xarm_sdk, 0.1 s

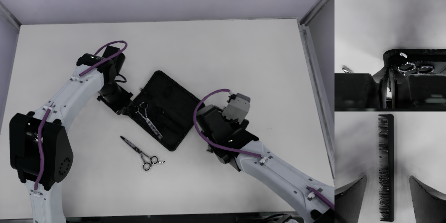R 313 -177 23, 55 -27 -79, -44 -90 0, 64. L 374 128 15, -14 -14 -98, 74 -67 -1, 2. Camera 152 0 761, 29 0 -96, -2 -100 0
right.set_servo_cartesian([313.3, -177.1, 22.8, 179.8, -37.9, -26.1])
right.set_gripper_position(624)
left.set_servo_cartesian([374.3, 128.3, 15.2, -179.2, 11.3, 48.0])
left.set_gripper_position(24)

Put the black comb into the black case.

right.set_servo_cartesian([313.6, -182.5, 18.5, 177.5, -38.8, -26.1])
right.set_gripper_position(635)
left.set_gripper_position(0)
